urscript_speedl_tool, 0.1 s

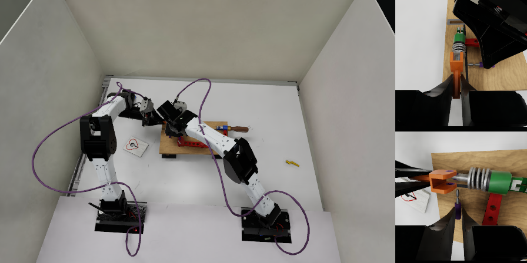R -126 884 464, -27 85 45, 95 32 -3, 9. L -165 866 516, 97 25 -4, -4 1 -100, 10. Camera 984, 0 88 47, 100 0 0

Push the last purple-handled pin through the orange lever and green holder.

speedl(in_tool([0.000, 0.000, 0.000, 0.00, 0.00, 0.00]), a=5) # right
rq_move(255) # right
speedl(in_tool([-0.017, -0.003, 0.008, 0.00, 0.00, 0.00]), a=5) # left
rq_move(255) # left
